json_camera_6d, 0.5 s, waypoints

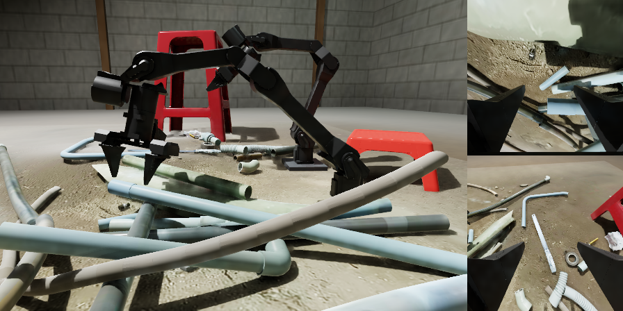R -84 -241 1030, -76 64 12, -3 -22 98, 86. L -227 45 628, -18 98 2, 94 18 -30, 80. Camera 284, 0 -98 -22
{"right": {"position": [-0.084, -0.241, 1.030], "rotation": [-0.653, -0.735, -0.182, -0.026, -0.218, 0.975], "gripper": 0.086}, "left": {"position": [-0.227, 0.045, 0.628], "rotation": [0.300, 0.037, 0.953, 0.936, 0.180, -0.301], "gripper": 0.080}}

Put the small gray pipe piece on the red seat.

{"right": {"position": [-0.084, -0.242, 1.030], "rotation": [-0.651, -0.737, -0.182, -0.026, -0.218, 0.976], "gripper": 0.086}, "left": {"position": [-0.219, 0.110, 0.627], "rotation": [0.306, 0.048, 0.951, 0.945, 0.109, -0.310], "gripper": 0.067}}
